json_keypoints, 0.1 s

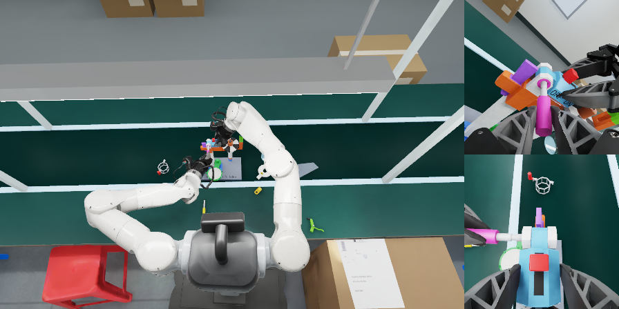R 562 42 290, -1 48 -88, 100 0 -1, 38. L 493 84 288, 88 -33 -33, 1 -71 71, 14. Camera -152 -30 1395, 50 0 -86, -2 -100 -1
{"right": {"points": [562.3, -16.2, 394.7, 532.6, 41.8, 289.8, 590.5, 41.6, 289.4]}, "left": {"points": [386.7, 123.3, 328.1, 492.9, 72.1, 299.7, 492.7, 95.9, 276.1]}}

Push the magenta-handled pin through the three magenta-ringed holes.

{"right": {"points": [562.0, -16.0, 394.8, 550.7, 41.9, 289.8, 570.9, 41.9, 289.6]}, "left": {"points": [391.0, 122.8, 328.3, 497.1, 76.4, 295.0, 496.9, 90.6, 280.9]}}
